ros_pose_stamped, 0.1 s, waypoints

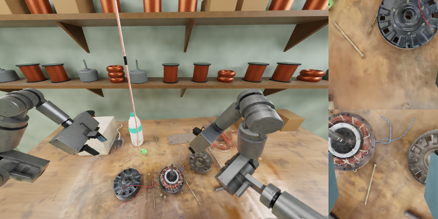R 385 -136 287, 28 26 -92, 67 -75 0, 51. L 398 302 273, 8 -43 -90, -100 0 -9, 62. Base. Head 0 30. Camera 67 1 658, 86 1 -51, 0 -100 -1
right_pose: {position: {x: 0.3855, y: -0.1362, z: 0.2869}, orientation: {x: -0.917, y: -0.349, z: -0.182, w: 0.070}}
right_gripper: {position: 0.0513}
left_pose: {position: {x: 0.3978, y: 0.3022, z: 0.2729}, orientation: {x: 0.681, y: -0.698, z: 0.186, w: 0.123}}
left_gripper: {position: 0.0618}
base: {forward: 0.0000, left: 0.0000, turn_left: 0.000}
head: {pan: 0.000, tilt: 0.524}

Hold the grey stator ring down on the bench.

right_pose: {position: {x: 0.3857, y: -0.1364, z: 0.2869}, orientation: {x: -0.917, y: -0.346, z: -0.185, w: 0.069}}
right_gripper: {position: 0.0501}
left_pose: {position: {x: 0.3986, y: 0.3016, z: 0.2738}, orientation: {x: 0.681, y: -0.698, z: 0.188, w: 0.122}}
left_gripper: {position: 0.0598}
base: {forward: 0.0173, left: 0.0002, turn_left: -0.001}
